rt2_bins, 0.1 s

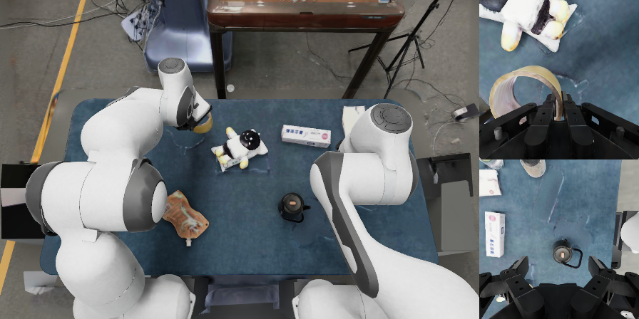R 329 -250 322, 1 -1 -100, -100 -1 -1, 85. L 576 204 137, -1 -1 -100, -81 59 0, 7. Camera 51 4 1112, 38 2 -93, 3 -100 -1

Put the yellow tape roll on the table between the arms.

0 128 128 128 128 128 128 0 110 119 131 128 128 126 254
